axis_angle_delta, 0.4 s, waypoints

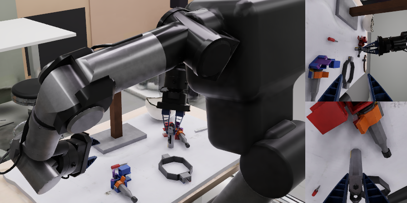R 348 -122 69, -17 33 -93, -86 -51 -2, 22. L 307 250 158, 35 -86 -36, 4 -37 93, 39. Camera -554 884 768, 65 -65 -40, -71 -70 0

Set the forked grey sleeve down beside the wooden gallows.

right position: 0.0 0.0 -0.3; rotation: 0.95 -0.32 -0.07 0.1; gripper: 3.5
left position: 0.0 0.0 0.5; gripper: 3.8
